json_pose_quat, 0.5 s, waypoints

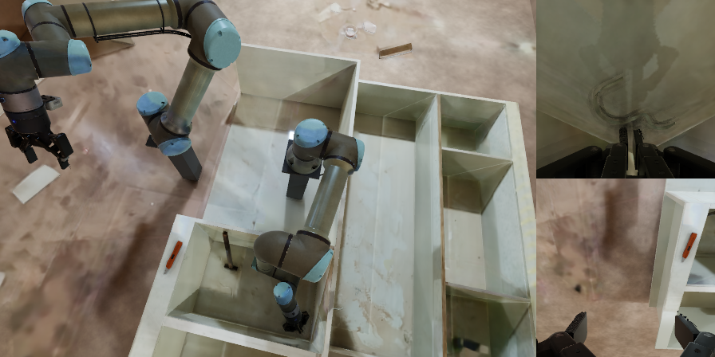R 375 -370 881, 49 -1 -87, -1 100 -2, 87. L 680 443 74, 45 39 -80, -66 76 1, 8. Camera 574 270 1586, -37 -8 -93, -21 98 0
{"right": {"position": [0.375, -0.370, 0.881], "rotation": [0.256, -0.005, 0.967, -0.007], "gripper": 0.087}, "left": {"position": [0.680, 0.443, 0.074], "rotation": [0.292, -0.331, 0.890, 0.113], "gripper": 0.008}}

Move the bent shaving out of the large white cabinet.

{"left": {"position": [0.680, 0.443, 0.068]}}
